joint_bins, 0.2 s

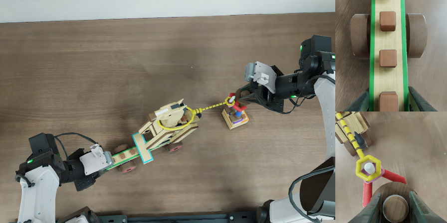R joints -12 96 85 -76 -45 -86, 327 -191 213, 17 68 -71, 97 -24 0, 24. L joints 23 68 29 -52 35 92, 175 222 55, 22 -52 -82, -92 -38 -1, 31. Camera 29 31 896, 35 -1 -94, -3 -100 0

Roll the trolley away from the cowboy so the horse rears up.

128 128 128 128 128 128 0 130 129 128 128 128 130 0
